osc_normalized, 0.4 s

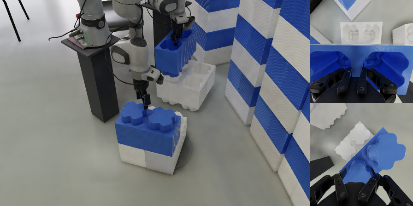R 383 -364 374, -1 -1 -100, 93 -36 0, 82. L 162 159 400, -2 1 -100, 26 -96 -2, 27. Camera 1208 -1091 1353, -53 52 -67, 72 69 -4

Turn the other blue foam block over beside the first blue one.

[0.000, 0.000, 0.000, 0.000, 0.000, 0.000, -0.86, 0.001, -0.001, 0.005, 0.000, 0.000, 0.000, 1.00]
